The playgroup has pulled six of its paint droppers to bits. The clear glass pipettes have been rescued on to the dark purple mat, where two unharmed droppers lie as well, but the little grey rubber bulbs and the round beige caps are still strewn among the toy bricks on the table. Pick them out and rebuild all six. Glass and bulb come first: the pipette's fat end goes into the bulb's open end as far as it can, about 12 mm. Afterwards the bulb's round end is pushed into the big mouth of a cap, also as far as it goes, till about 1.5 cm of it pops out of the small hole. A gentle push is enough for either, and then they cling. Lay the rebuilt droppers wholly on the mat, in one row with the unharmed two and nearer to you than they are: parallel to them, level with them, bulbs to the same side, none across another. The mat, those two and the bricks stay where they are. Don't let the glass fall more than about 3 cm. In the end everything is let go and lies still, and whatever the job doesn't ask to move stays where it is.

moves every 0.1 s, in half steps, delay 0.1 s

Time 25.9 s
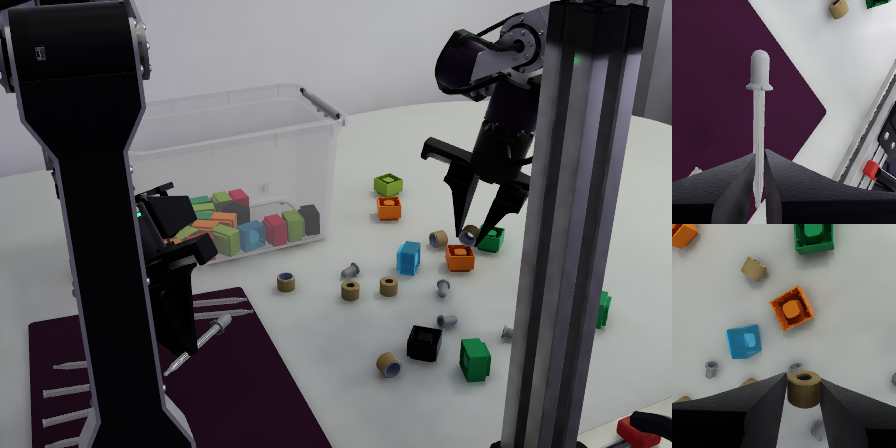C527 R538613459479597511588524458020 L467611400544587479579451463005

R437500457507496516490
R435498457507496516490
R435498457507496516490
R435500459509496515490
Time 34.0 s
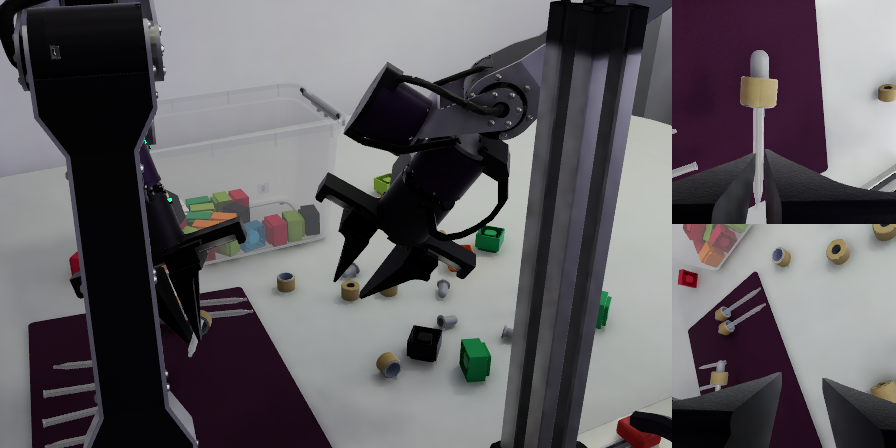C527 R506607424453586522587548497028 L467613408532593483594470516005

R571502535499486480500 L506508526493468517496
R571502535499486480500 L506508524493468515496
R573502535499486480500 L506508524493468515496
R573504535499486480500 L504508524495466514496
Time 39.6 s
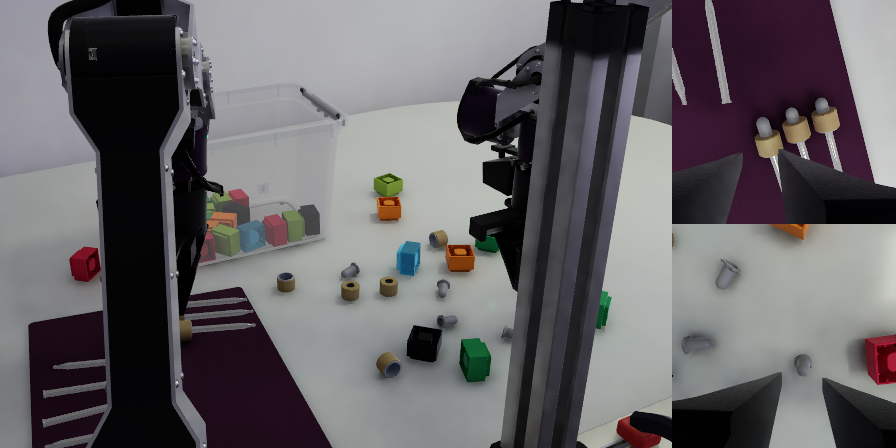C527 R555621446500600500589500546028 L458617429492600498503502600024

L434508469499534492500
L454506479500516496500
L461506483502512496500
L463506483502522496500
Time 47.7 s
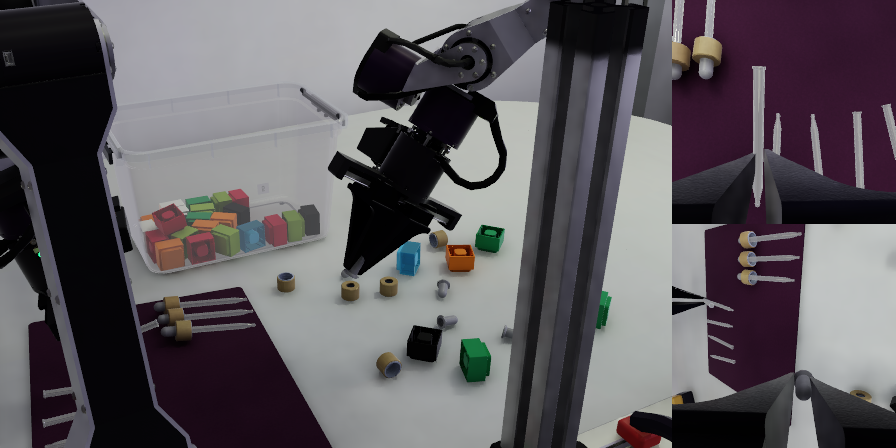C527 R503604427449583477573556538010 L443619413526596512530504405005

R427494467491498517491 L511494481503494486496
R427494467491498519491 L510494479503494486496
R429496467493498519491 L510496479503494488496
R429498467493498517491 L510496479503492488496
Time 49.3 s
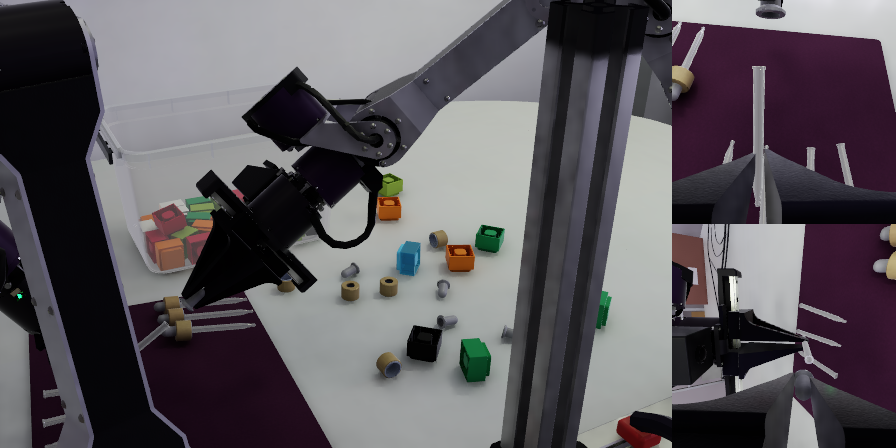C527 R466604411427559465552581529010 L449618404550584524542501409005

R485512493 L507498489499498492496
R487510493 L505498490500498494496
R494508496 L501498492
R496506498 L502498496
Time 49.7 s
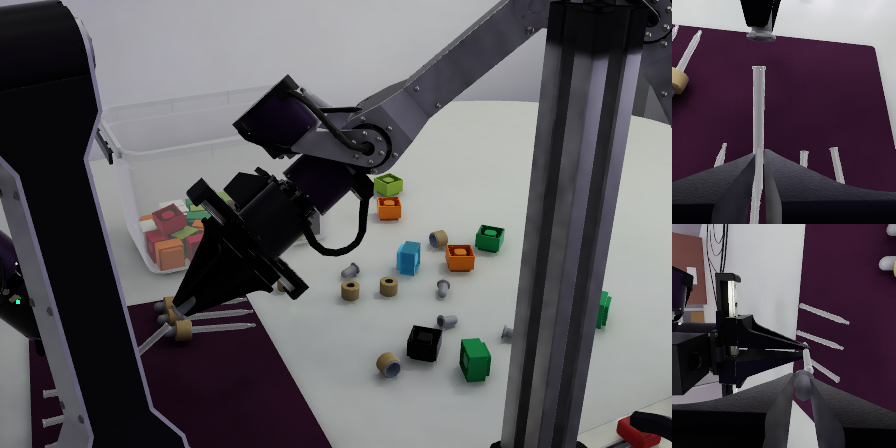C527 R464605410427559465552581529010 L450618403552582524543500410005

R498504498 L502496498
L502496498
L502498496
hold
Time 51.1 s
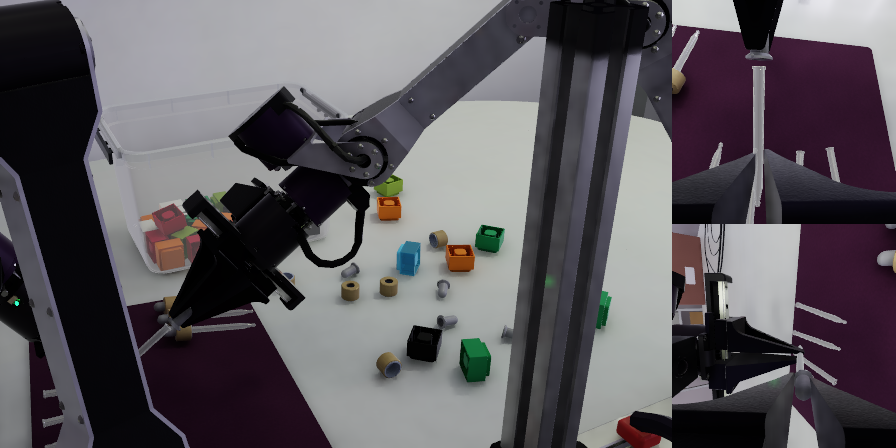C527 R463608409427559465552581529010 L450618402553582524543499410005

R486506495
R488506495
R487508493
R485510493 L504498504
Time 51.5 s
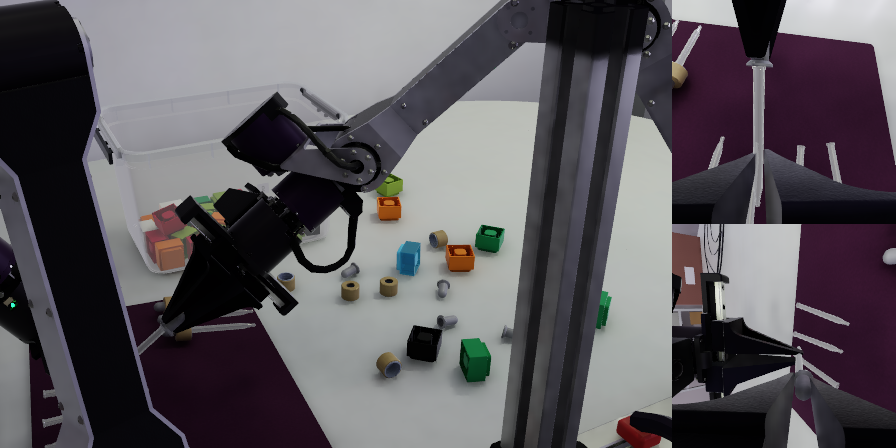C527 R461609408427559465552581528010 L449618402551582525544499410005

R485510491 L508496503
R500500500 L510494503
R500500500 L514494503502502494496
L514494503502502494496
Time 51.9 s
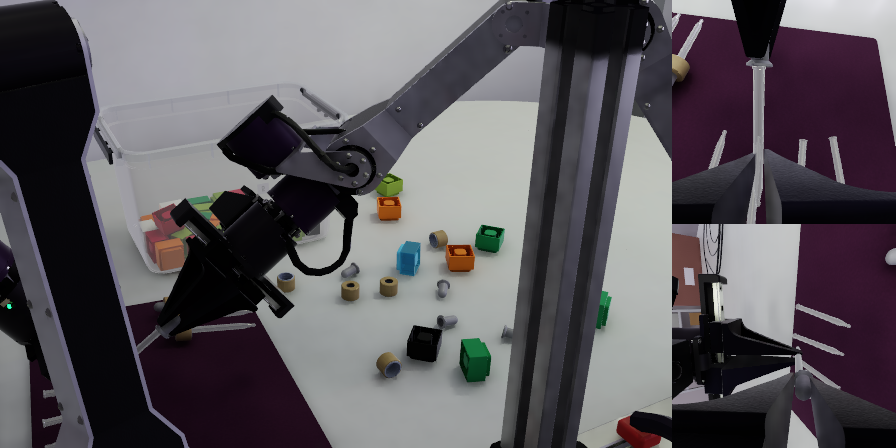C527 R460609408427559465552581528010 L448618402550583525544500410005

L512494503
L512494503
R510492503 L512494503
R523482508 L512494503
R529476512 L510496503
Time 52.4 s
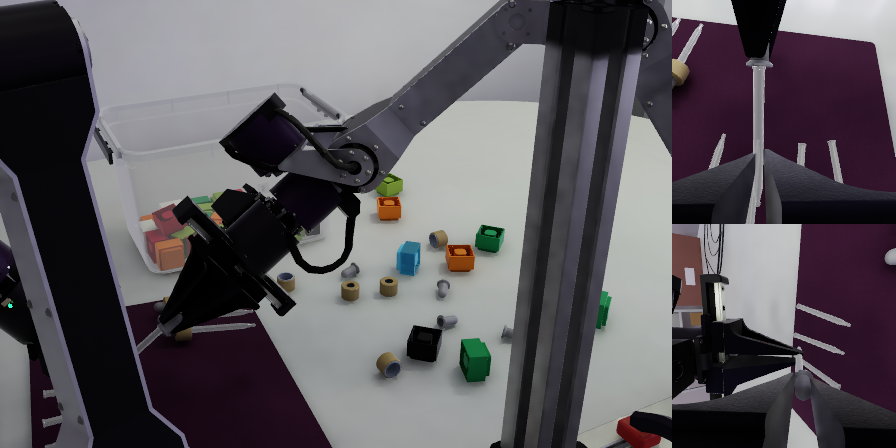C527 R461608408427559465552581528010 L449618402552582525544499410005

R533472514
R523480510 L496502500
R511486507 L494502500
R504494504 L496502500
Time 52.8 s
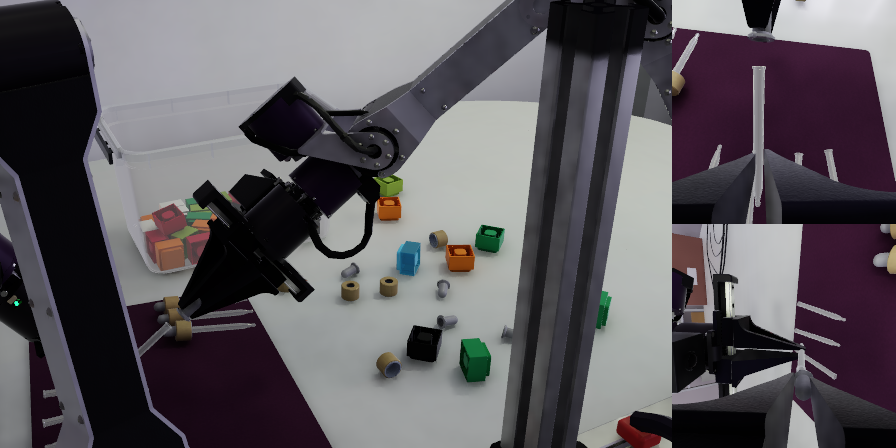C527 R465605409427559466551581528010 L451617402554581524543499410005

R504500502 L496502498
hold
hold
hold
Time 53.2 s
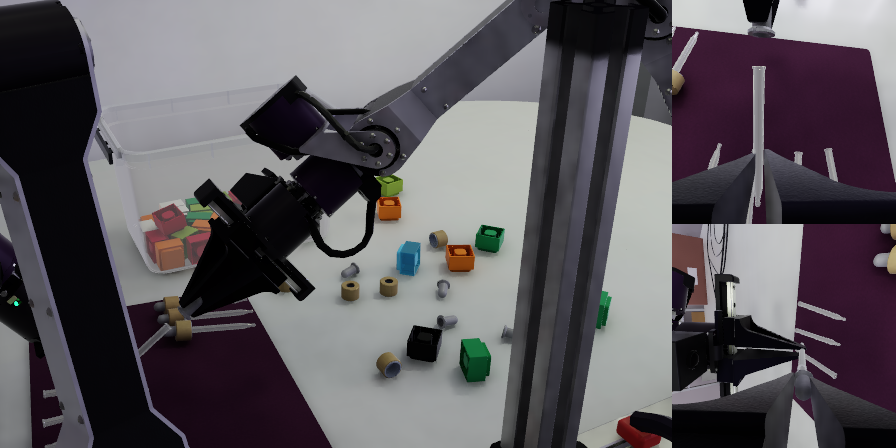C527 R466605410427559465551581529010 L451617402553581524543499410005

hold
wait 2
R496500500
R492502499
R488504497
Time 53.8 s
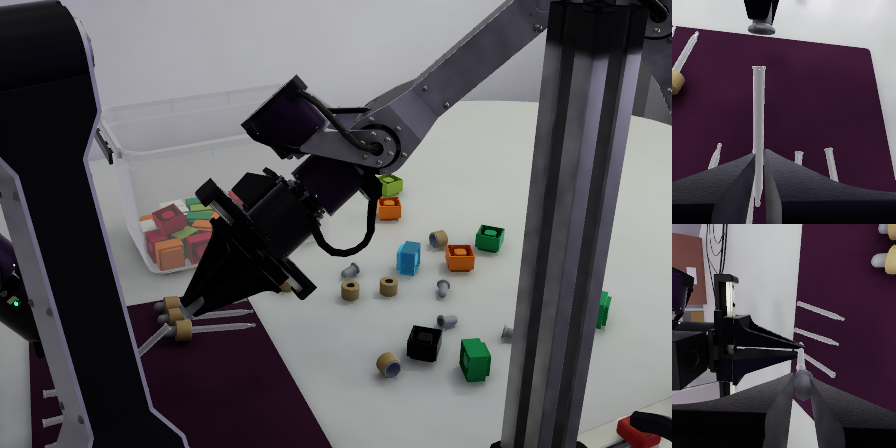C527 R466605410427559465552581529010 L451617402553581524543499410005

R486508495
R486508495
R490506495
R494502494
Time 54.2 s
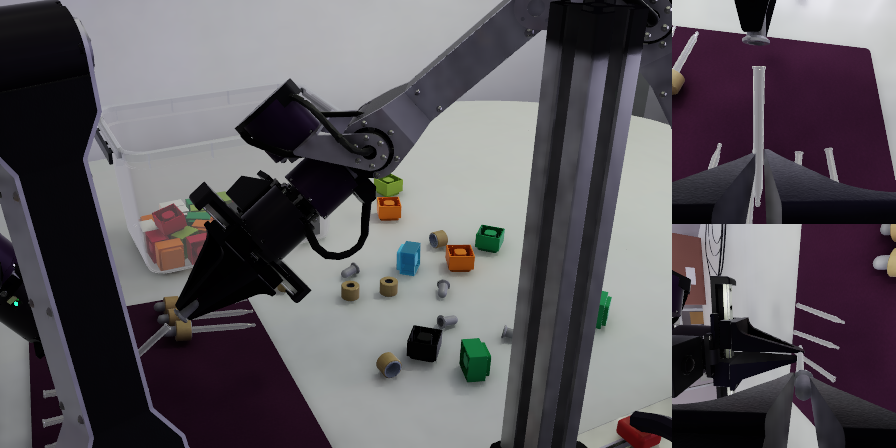C527 R464606410427559465552581529010 L451617402553581524543499410005

R496498496
R494498498
R494498498
R494498498
R496498498
hold
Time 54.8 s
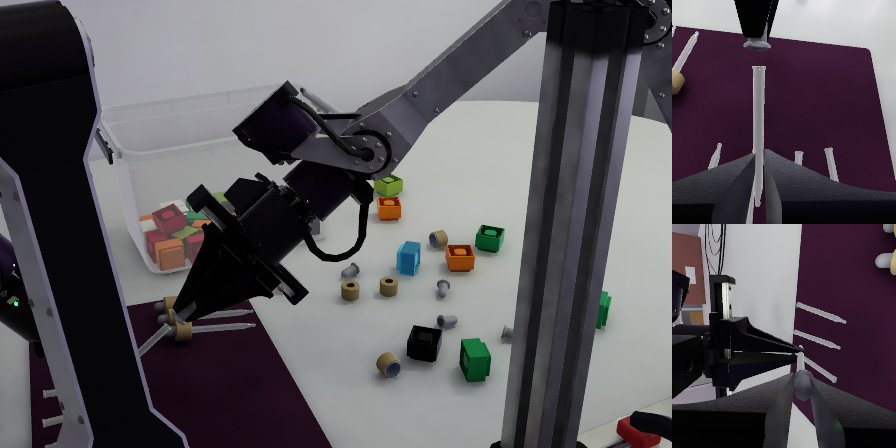C527 R464606409427559465552581529010 L451617402553581524543499410005

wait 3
R498500498
R494502494
R491504493
R489508493
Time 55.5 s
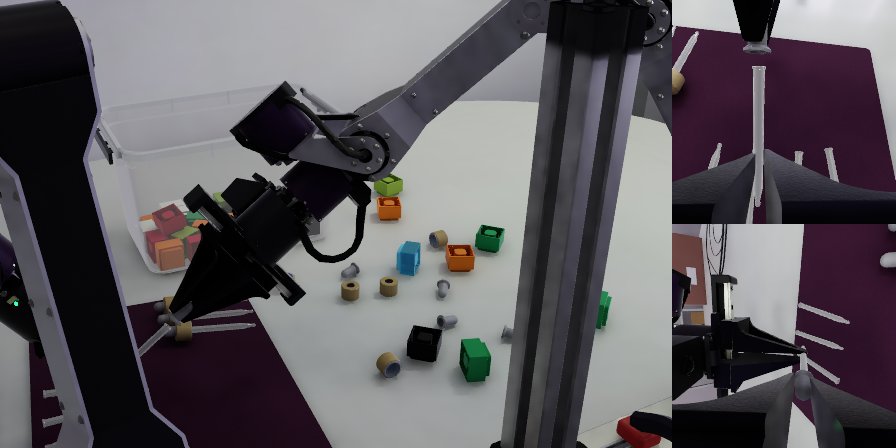C527 R463606409427559465551581529010 L451617402553581524543499410005

R494508496
R494508496
R492508497
R490508495
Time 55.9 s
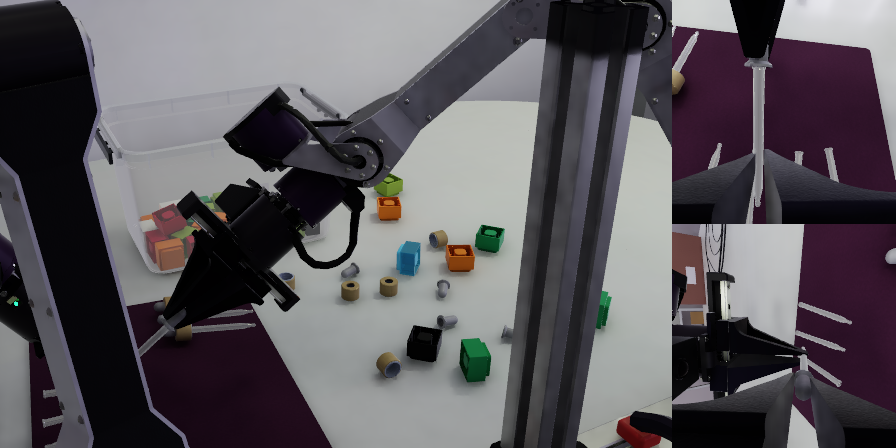C527 R462608408427559465552581529010 L451618402553581524543499410005

R488508495
R487508493
R489508493
R494506494
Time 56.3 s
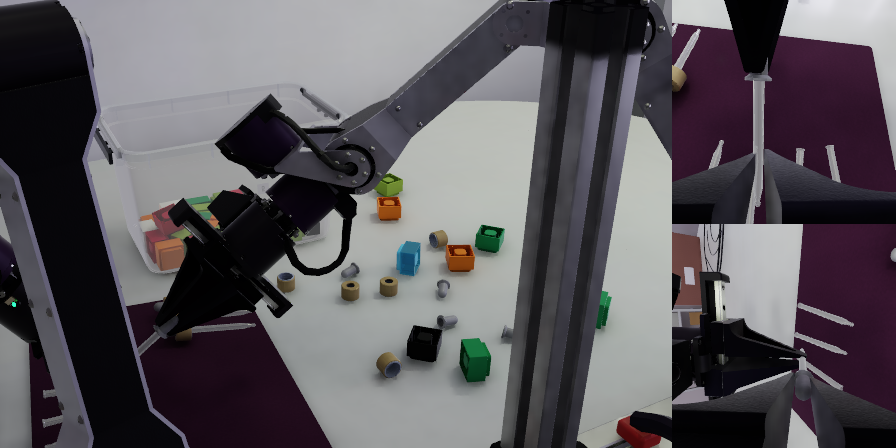C527 R460609407427559465552581529010 L450618402552582524543499410005

R498502496
hold
hold
R500500498498500498516
R500500498498500500516
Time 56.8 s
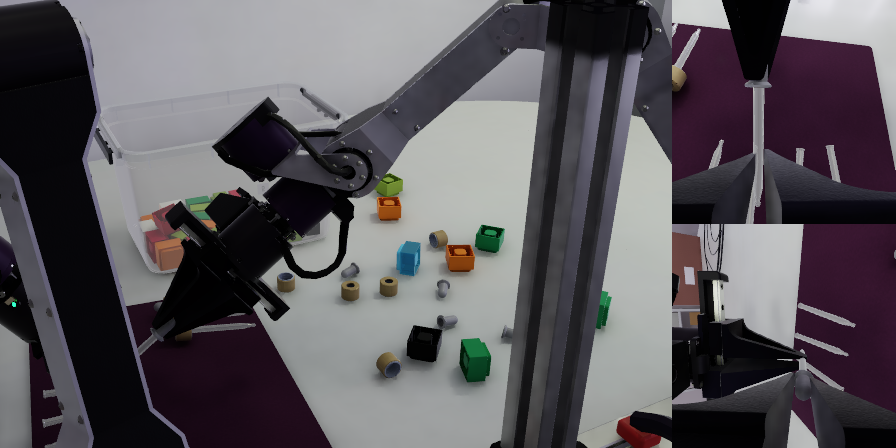C527 R459610407427559465552581528011 L450618402552582525544499410005

R500500498500500500512
hold
hold
hold
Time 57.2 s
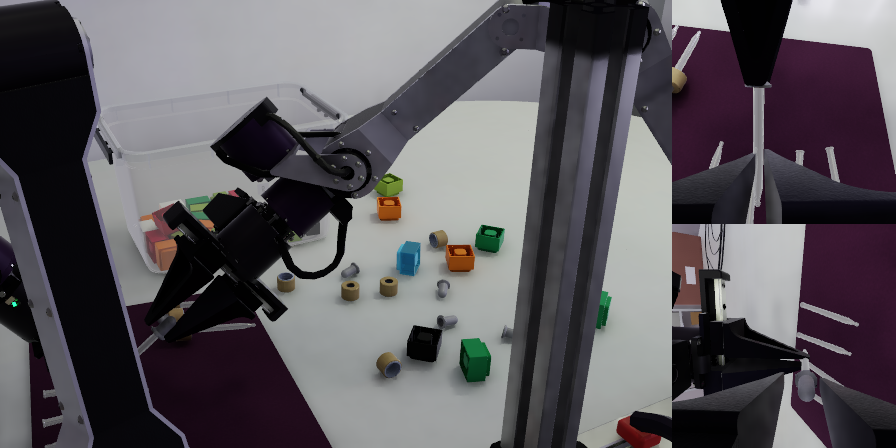C527 R459609407427559465551581528024 L450617402553581525544499410005

hold
R517488509500500500511
R531476516500500500511
R544468527504500494506
R549464537507502489500
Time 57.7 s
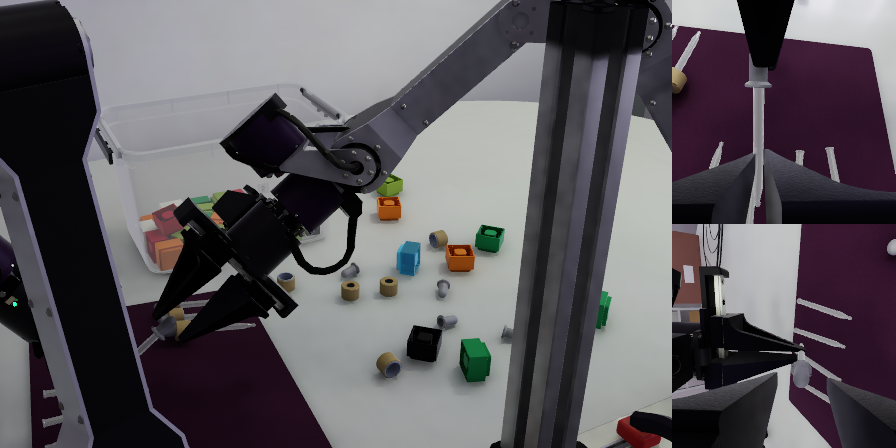C527 R462608407428560465553580529034 L450617402553581525544499410005

R552470546509502483500
R552478550510502479500
R548486557512502477500
R544488559512502477500
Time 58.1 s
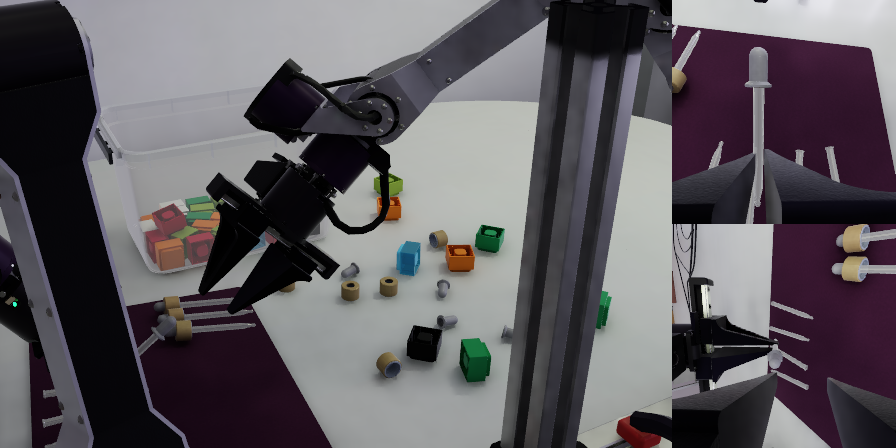C527 R473606415438572468563570534034 L450618402553581525544499410005

R543492561512502477500
R543498561512502477500
R543504561512502477500
R541506561512502477500
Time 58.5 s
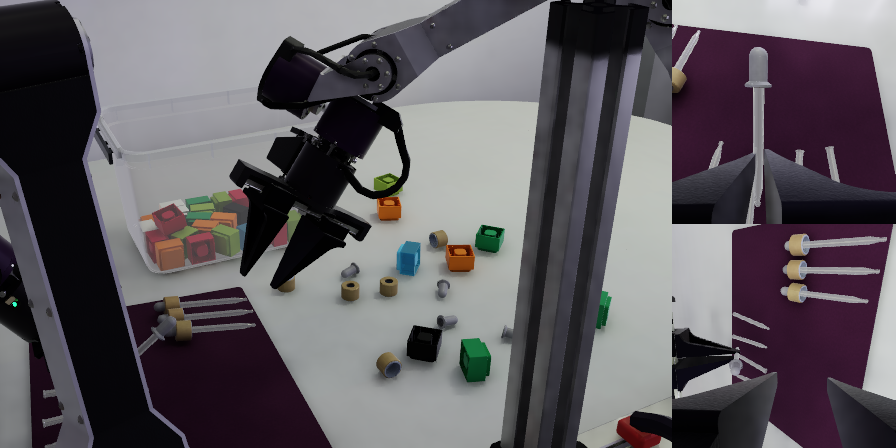C527 R482606425451583475574555539034 L450618402553581525544499410005

R543510561512502475500
R543512561512502475500
R543514561510502475500
R543514561510500475500
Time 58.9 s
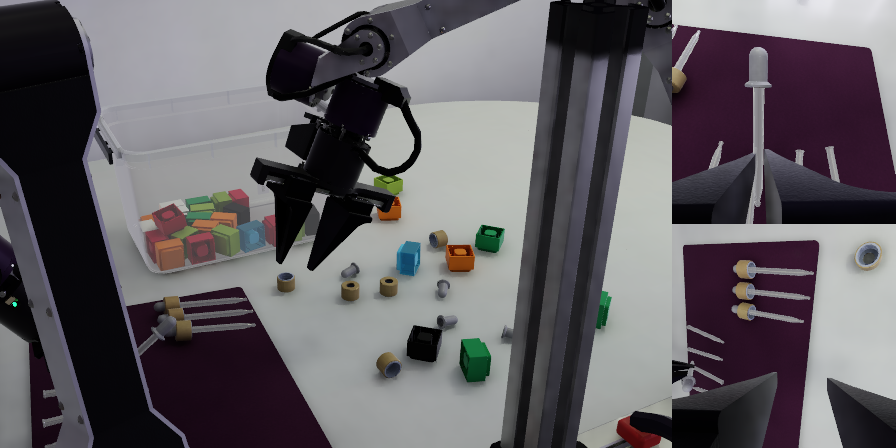C527 R491608436466592483582538543034 L450618402553581525544499410005

R543518561512500475500
R540520557512502475500
R525514534507502485500
R520516531505500488500
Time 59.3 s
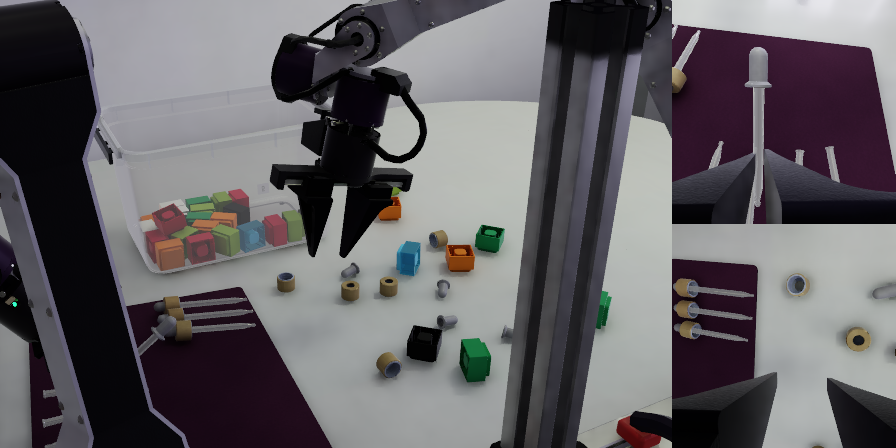C527 R499611446481598491587521545034 L450618402553581525544499410005

R524518532507500485500
R524520532507500483500
R516514521503500490500
R509516511503500492500
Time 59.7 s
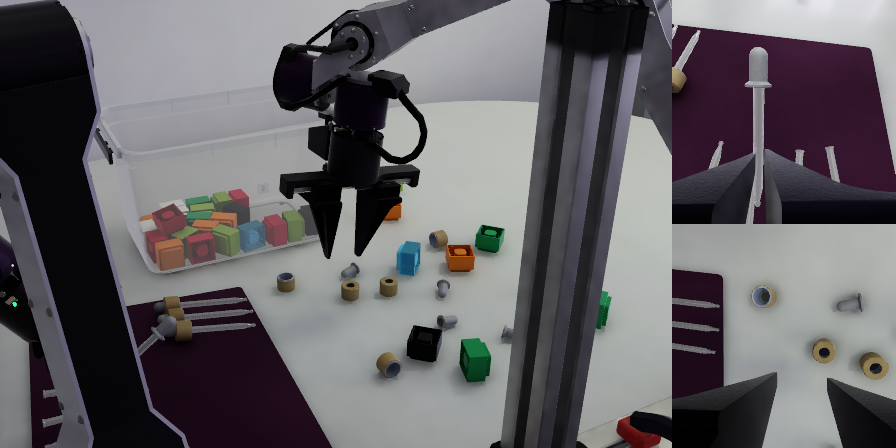C527 R503614451490599495588511546034 L450618402553581525544499410005

R507520510503500492500
R504522506503500492500
R504520506501500492500
R504516504501500492500
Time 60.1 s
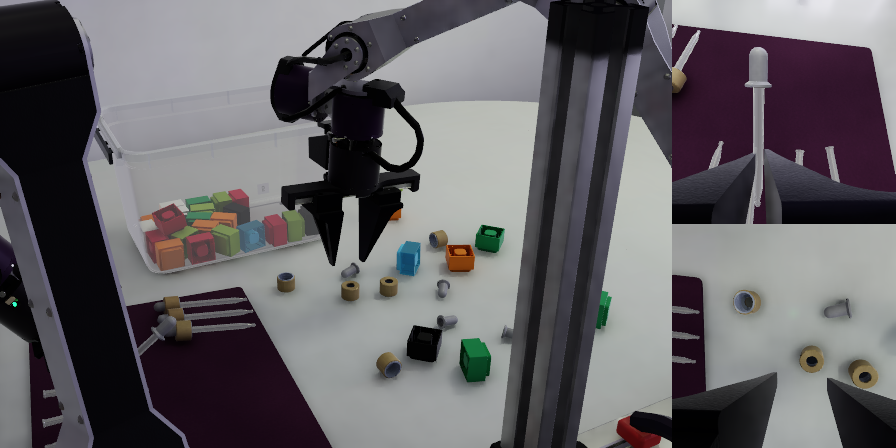C527 R504617453495600497589506546034 L450618402553581525544499410005

R504516504503500492500
R502516504504500494500
R502512502
R500508500
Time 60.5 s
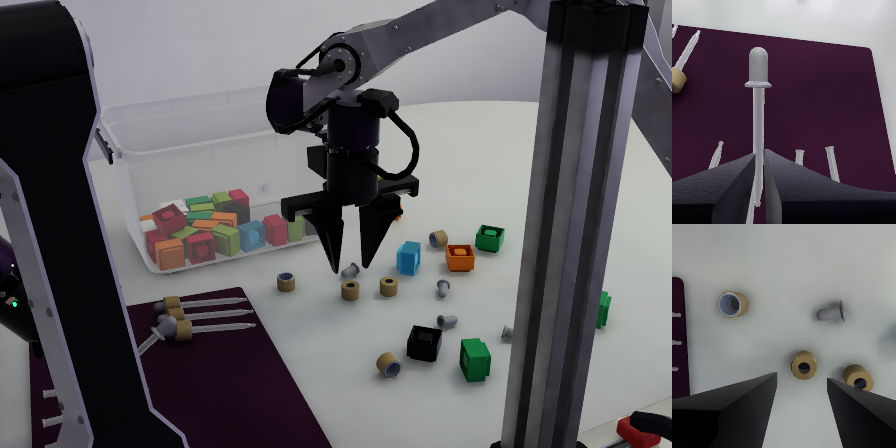C527 R505620454499600499589501546034 L450618402553581525544499410005

hold
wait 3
R500516502
R500534500
R504544498500498496500
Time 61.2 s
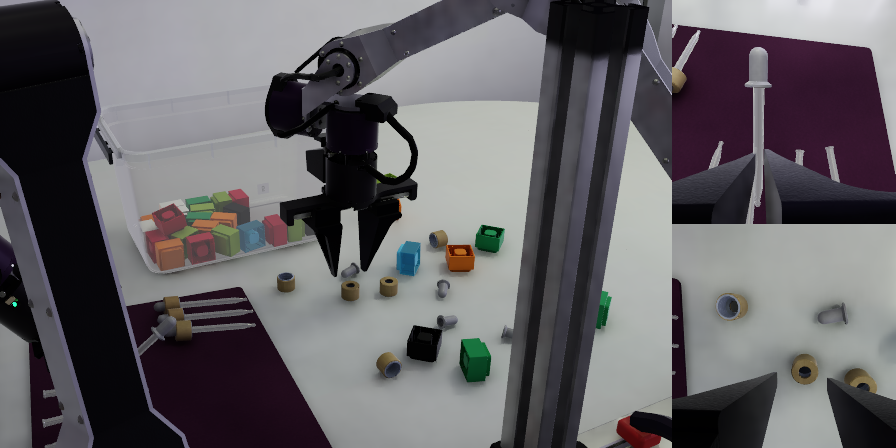C527 R504622455498600500589502546034 L450618402553581525544499410005

R506542498
R504528498
R504516498
R502508500
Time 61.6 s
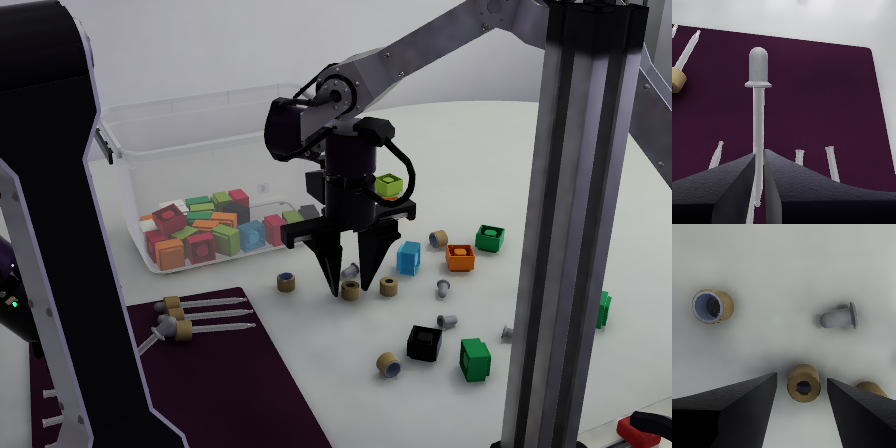C527 R505628454500600500589500546034 L450618402553581525544499410005

R500504500500500500466
R502504500500500500466
R502502500500500500479
R502502500500500500480
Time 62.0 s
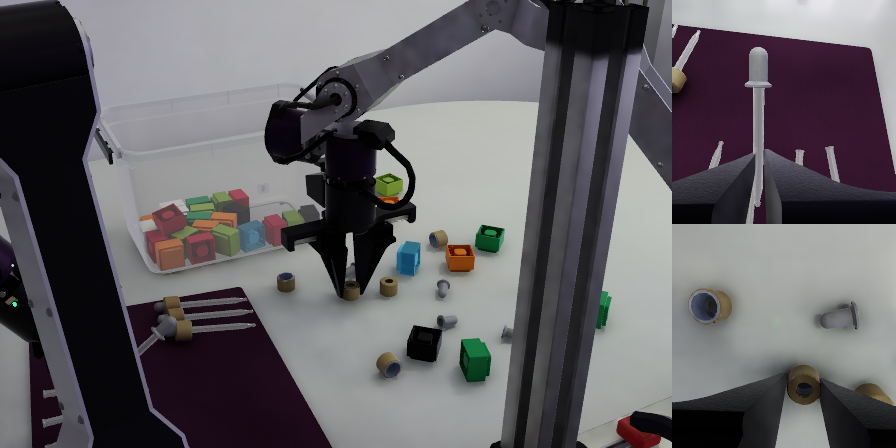C527 R505628454500600500589500546021 L450618402553581525544499410005

R502502500500500500480
R502482500
R502462500
R500466500
R492476505
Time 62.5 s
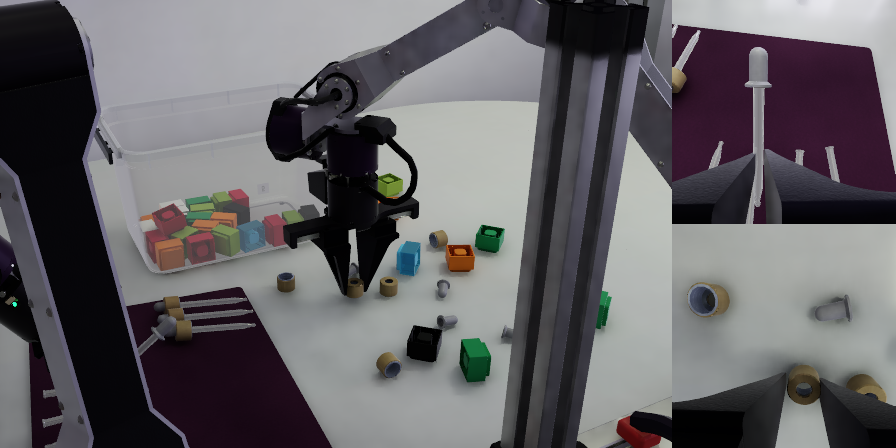C527 R506626454501600499589499546021 L450618402553581525544499410005

R496488502
R500494500
R500496500
R500496500
hold
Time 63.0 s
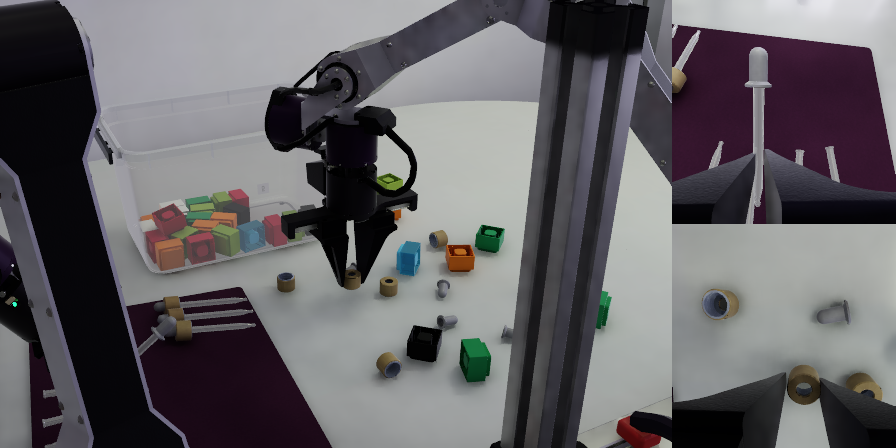C527 R505624454500600499589500546021 L450618402553581525544499410005

hold
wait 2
R498476498497500508490
R496456496493500515490
R485446483492500523490
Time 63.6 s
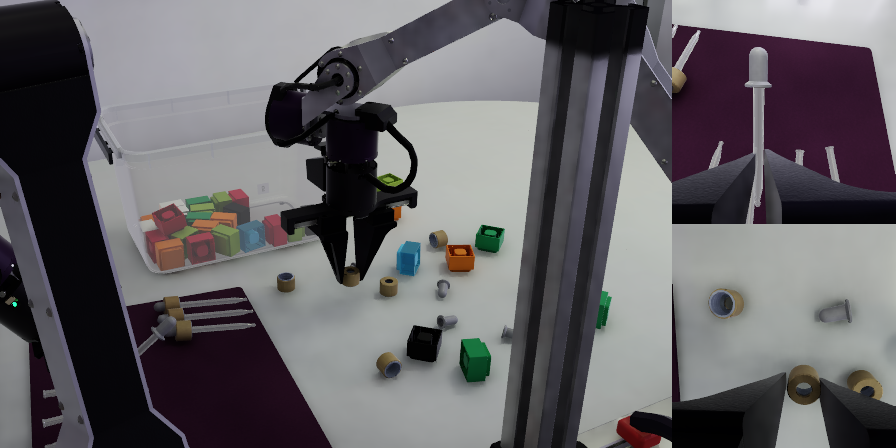C527 R504622454498600498589503546021 L450618402553581525544499410005

R476448472490500525490
R467458456490500527490
R460464449490502529490
R458472441488500529490
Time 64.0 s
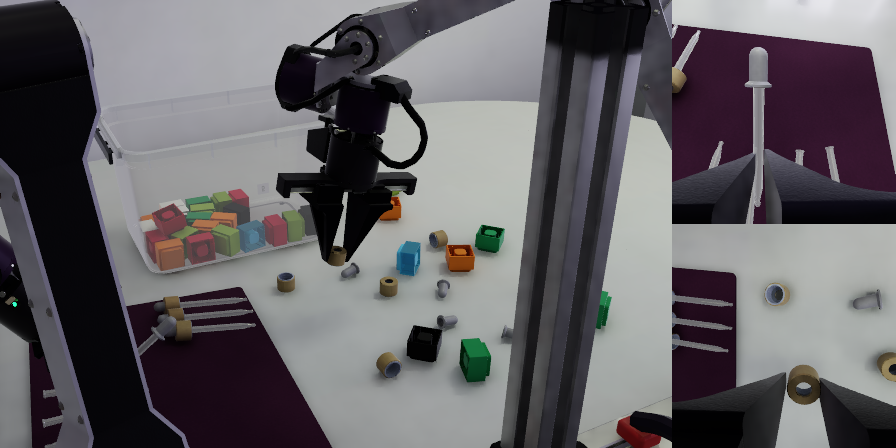C527 R499613448481598491587521544021 L450618402553581525544499410005

R458476441488498529490
R458480441488498527490
R459482439488498527490
R459482437488498527490
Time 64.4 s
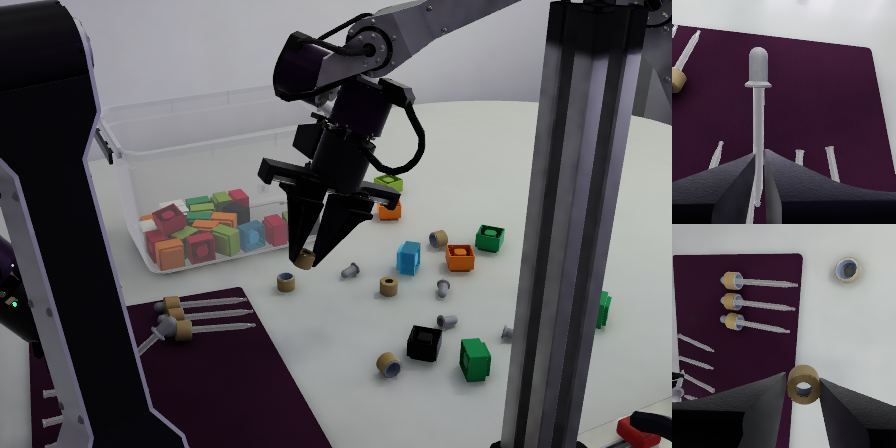C527 R490608437462591483581541542021 L450618402553581525544499410005

R459484439488498527490
R457484439488498527490
R457486437488498527490
R457490437488498527490
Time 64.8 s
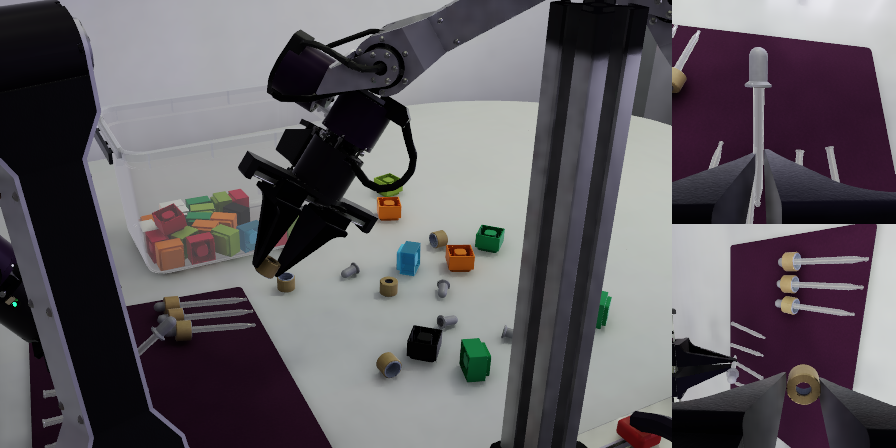C527 R481604427446581476572559537021 L450618402553581525544499410005

R457494437488498527490
R477500460493498515490
R479504463493498513490
R473504466491498517490
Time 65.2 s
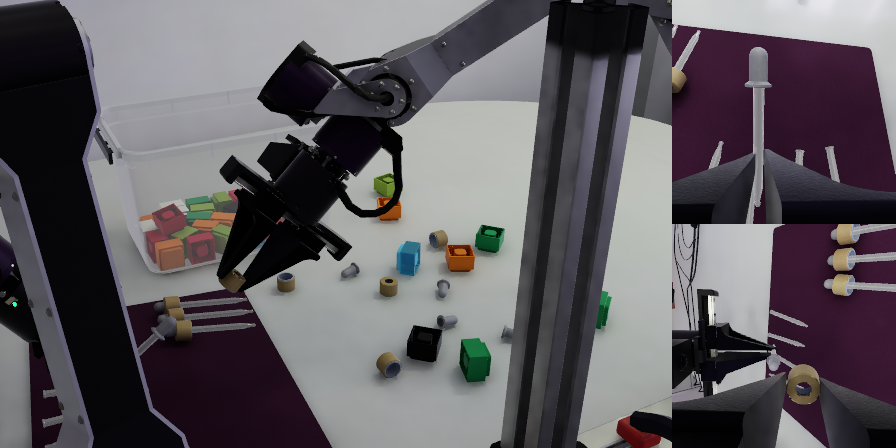C527 R474602417435570471562571533021 L450618402553581525544499410005

R471506464491498517490
R486514473494498506490
R489518481496498502490
R487518487496498502490
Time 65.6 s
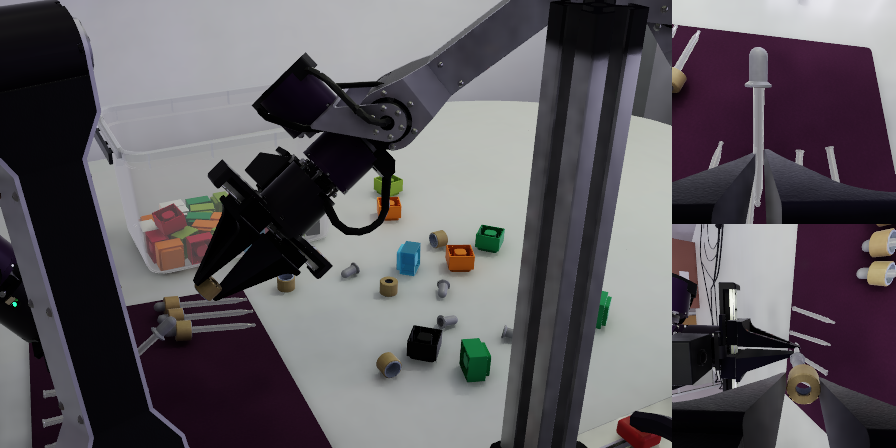C527 R469602413429562469555578530021 L450618402553581525544499410005

R485518487498498504490
R487516487
R487512489498500502490
R487510491
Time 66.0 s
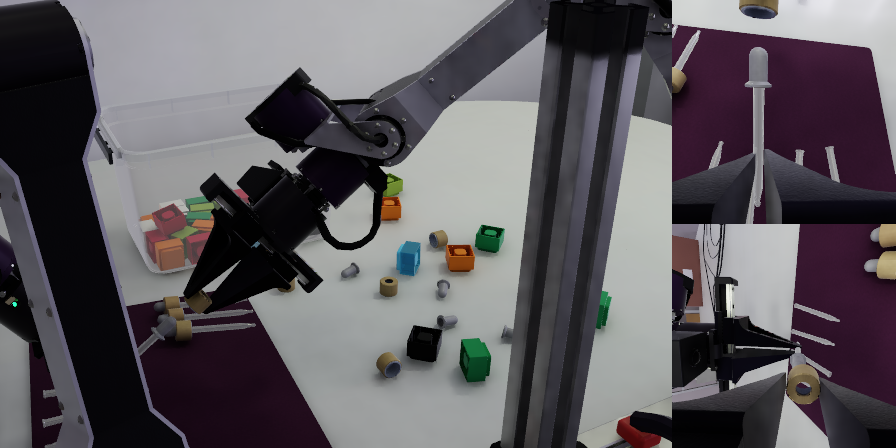C527 R467604410428561467553579530021 L450618402553581525544499410005

R485510491498500504490
R487510491
R494508494
R498506498
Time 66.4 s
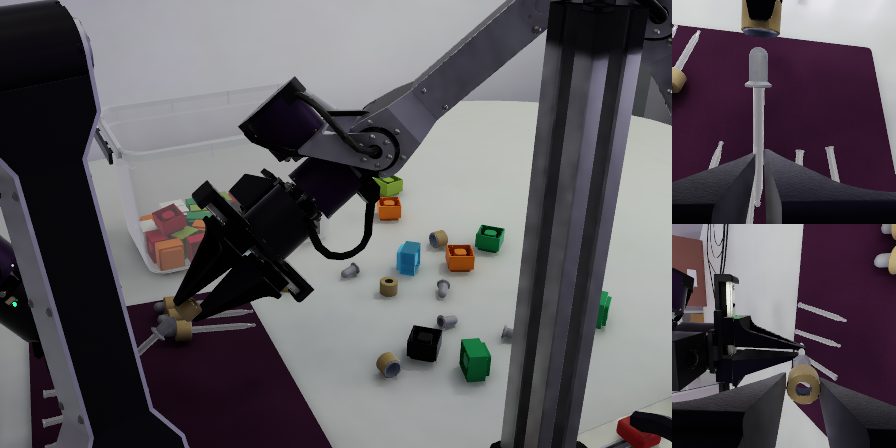C527 R465605409427559467552580529021 L450618402553581525544499410005

hold
hold
hold
hold
hold
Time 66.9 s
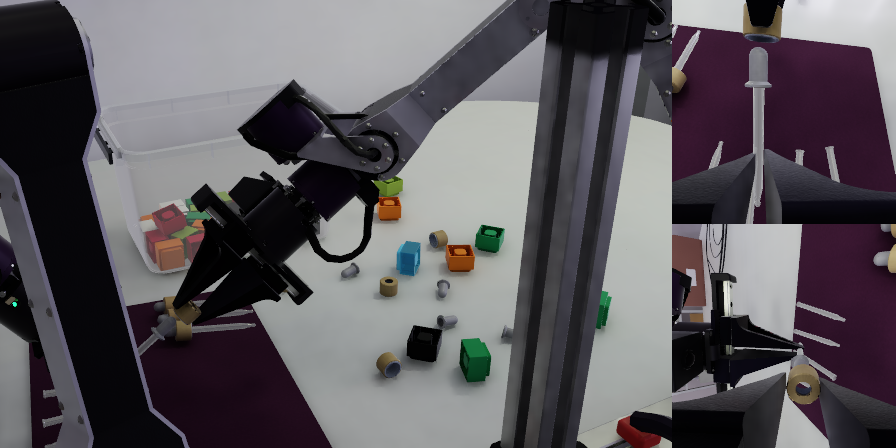C527 R465606409427559467552581529021 L450618402553581525544499410005

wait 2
R494500498
R488502497
R488502495
R490508495
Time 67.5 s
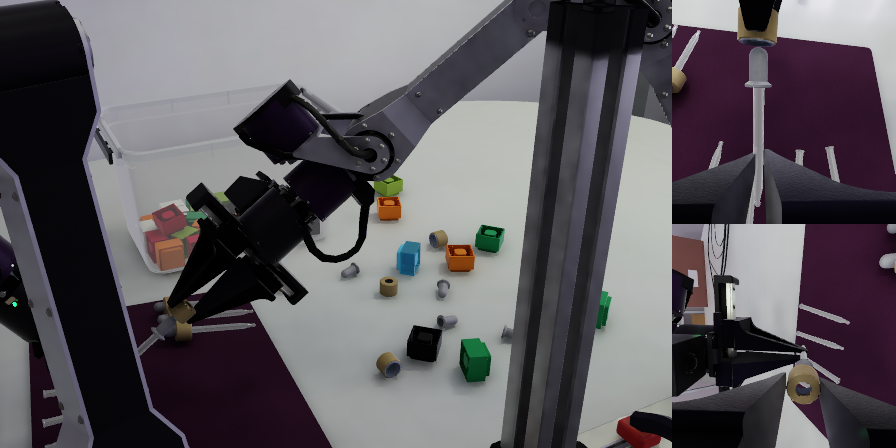C527 R463606409426559467551581529021 L450618402553581525544499410005

R489510493
R492512495
R491512493
R489510493
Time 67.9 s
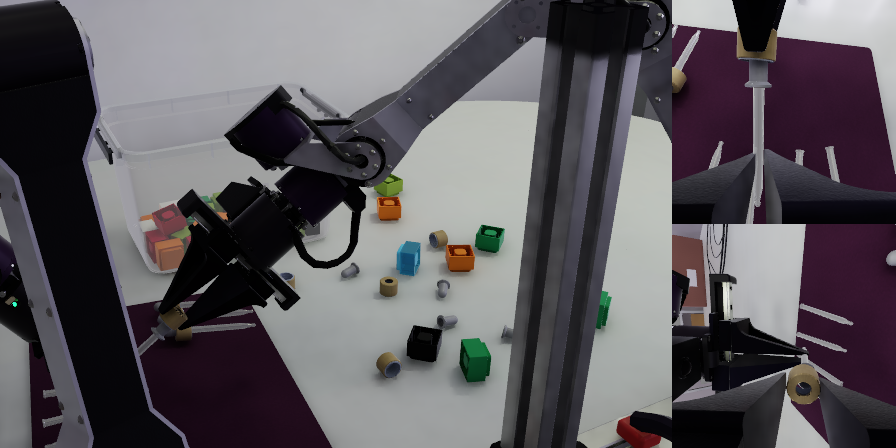C527 R461607408426559467552581529021 L450618402553581525544499410005

R489510493
R489510493
R489510493
R489508493
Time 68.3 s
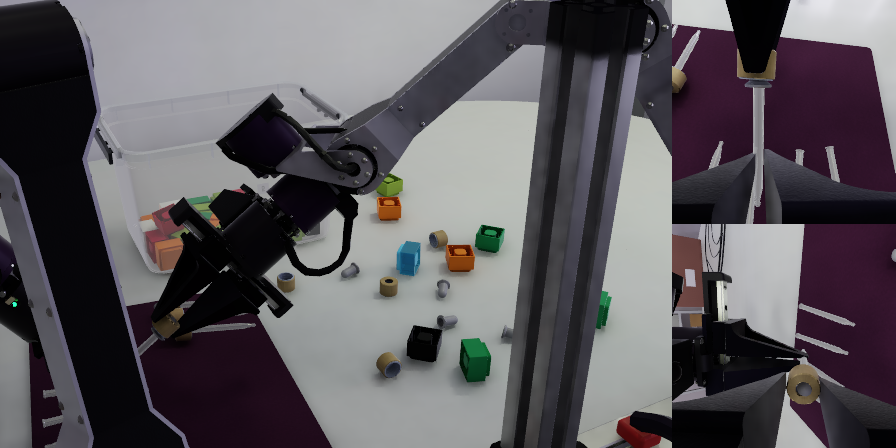C527 R460609407427559467552581528021 L450618402553581525544499410005

R489508493
R488508495
R487508493
R489506493
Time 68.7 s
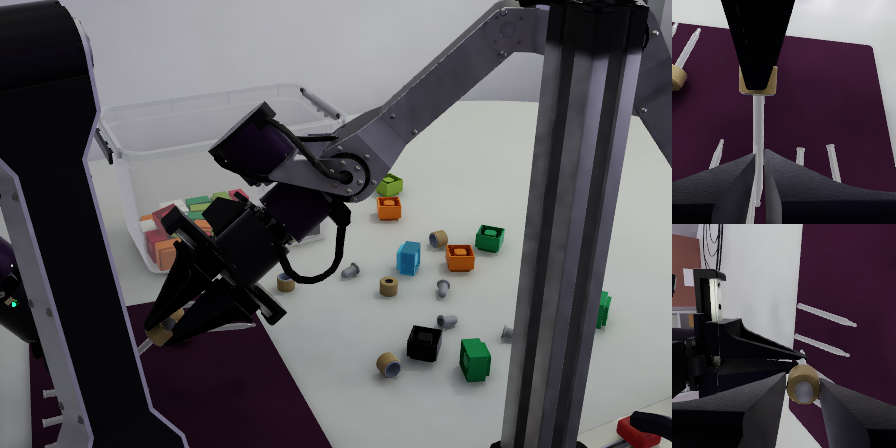C527 R458611406427559466552581528021 L450618402552582525544499410005

R489506493
R492504497
R496502496
R498502496 L504498502
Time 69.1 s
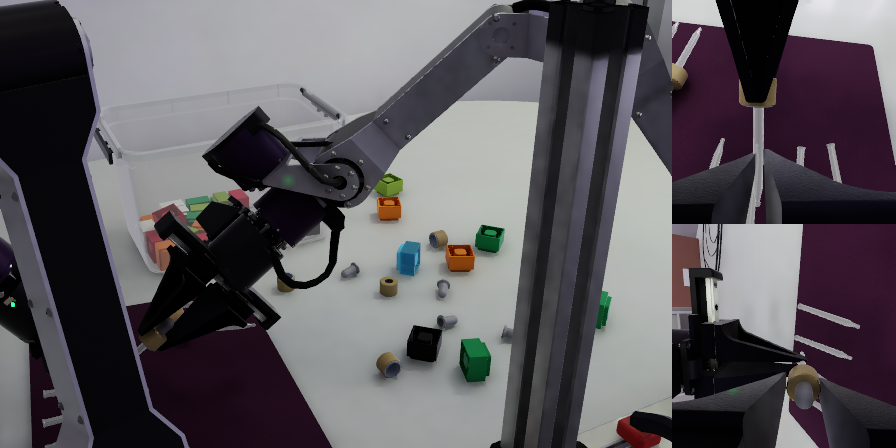C527 R457611406427559466552581528021 L450618402552582525544499410005

R498500496 L504498502
R498502496 L504498502
R498502496 L504500500
R498500496 L504500500
R498500496 L504498502
R498500496500500502514 L504498502
R498500496500500502514
R498502496500500500511
R502504500 L490504499
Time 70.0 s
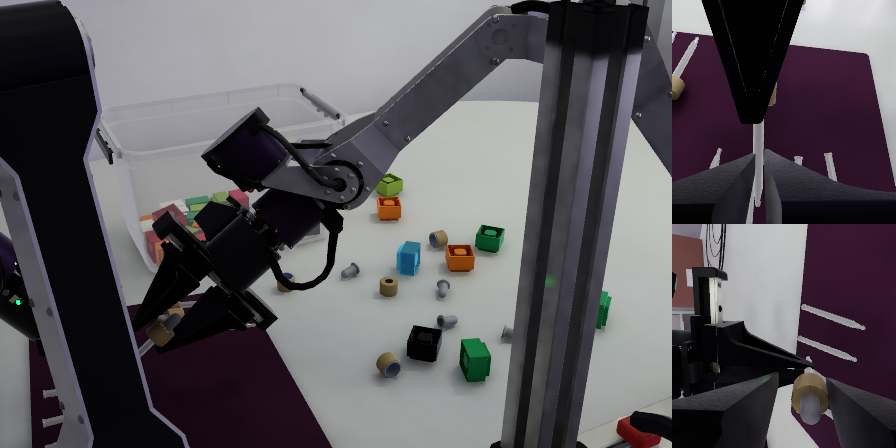C527 R456611405426558467551581529033 L452617402554580524543498410005

L488504499
L490502499
L494502498
R517488509
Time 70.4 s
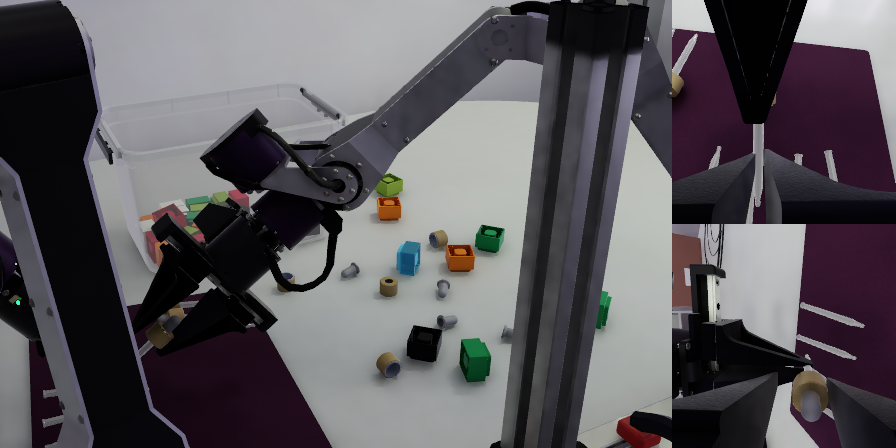C527 R456611405426559466551581529033 L451617402554581524543499410005

R531476516
R544468521508494499500
R550466526516490499500
R554470528522486496494 L504500506490486499496
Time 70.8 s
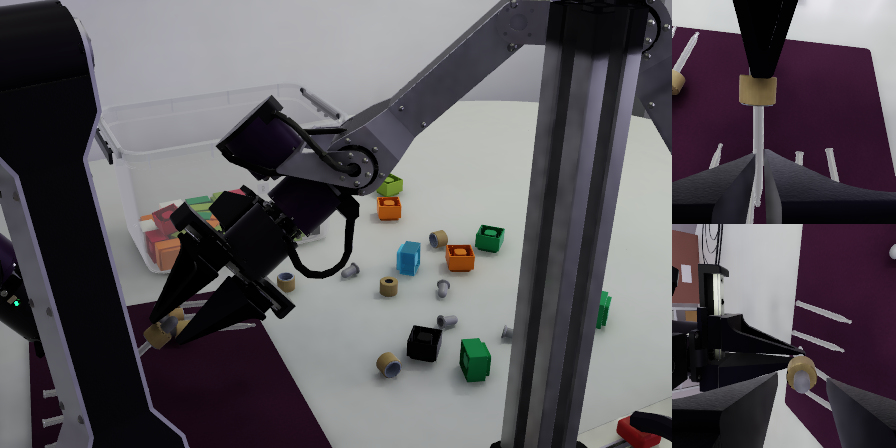C527 R462609407428561467552579533033 L451617402553581524543499410005

R556476530528480494494 L509500509482472499496
R558482530530478494500 L513500513480472499497
R558486530528480494500 L519500513480474499497
R560492530527480492500 L517500513478472500496
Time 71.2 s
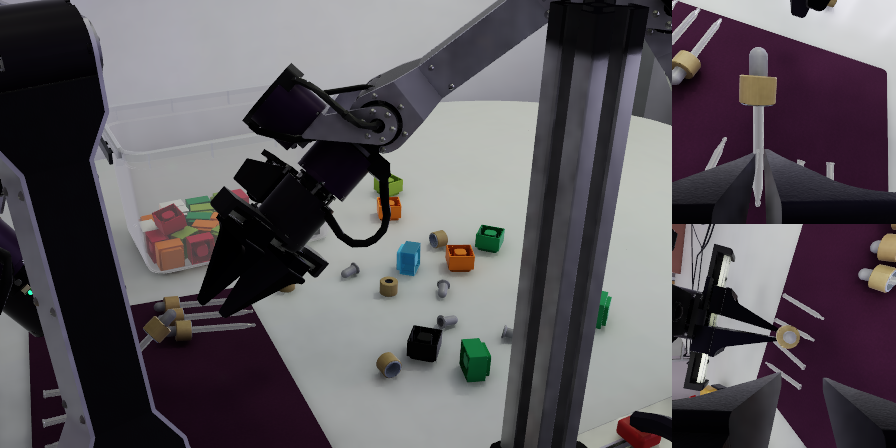C527 R472606412435570469548568555028 L451618404549584524560488421005

R560496530527478492500 L517500513480472499496
R560498530525476492500 L517500515482472501496
R560500530525476490500 L517500515482472501496
R560502530525476490500 L519500515480472499496
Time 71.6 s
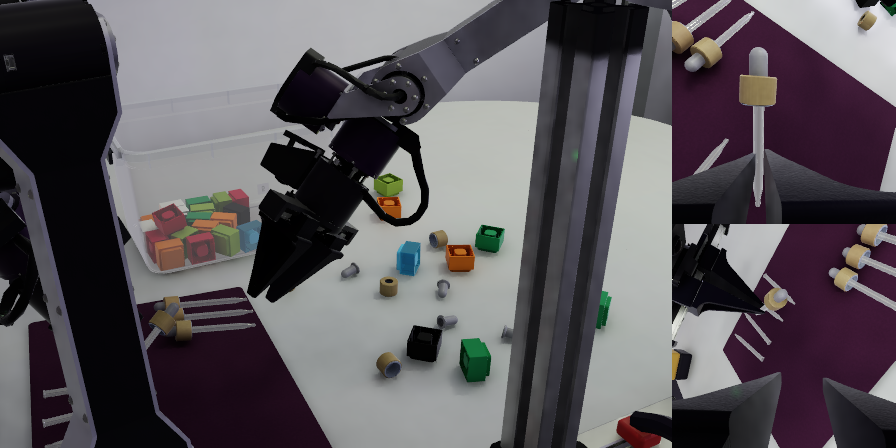C527 R484606417445579474539553575028 L453618406543587522577477440005

R558502528523476490500 L519500513480470499496
R560504528523474488500 L517500515482470501496
R560506528523474488500 L517500517484472503496
R560504528521474488500 L517498517484470503496
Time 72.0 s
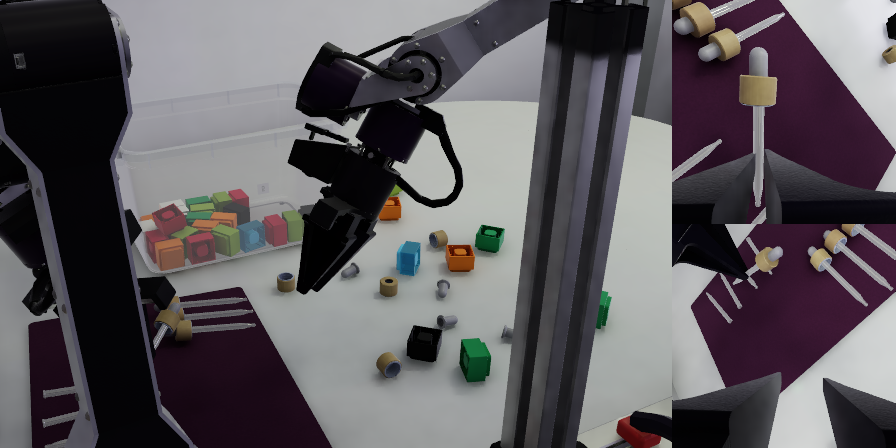C527 R495607422455587479526535590028 L456618408539590518588469465005

R562506527519472489500 L517498517484470501496
R560506528519472489500 L515498517486470501496
R560506528519472487500 L515500517486470503496
R560506526517472487500 L517500515486470503496
